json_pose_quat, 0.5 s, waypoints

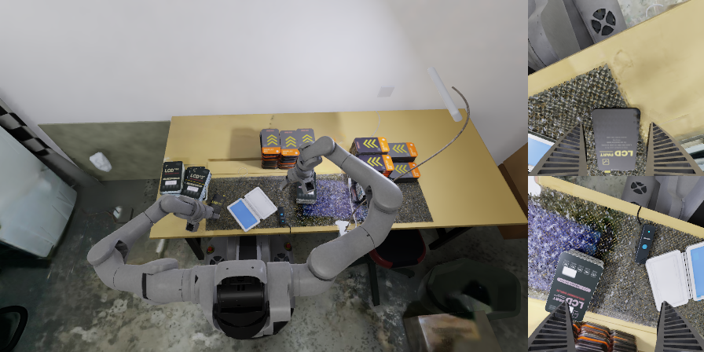R 506 -232 195, 20 6 -98, -29 96 0, 119. L 449 187 31, 35 -14 -93, 39 92 0, 86. Camera -170 -43 1379, 53 -3 -85, -5 -100 1
{"right": {"position": [0.506, -0.232, 0.195], "rotation": [0.103, -0.145, 0.984, 0.015], "gripper": 0.119}, "left": {"position": [0.449, 0.187, 0.031], "rotation": [0.188, 0.195, 0.962, -0.036], "gripper": 0.086}}

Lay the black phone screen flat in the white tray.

{"right": {"rotation": [0.104, -0.141, 0.984, 0.019]}, "left": {"position": [0.453, 0.187, 0.025], "rotation": [0.189, 0.194, 0.962, -0.037]}}
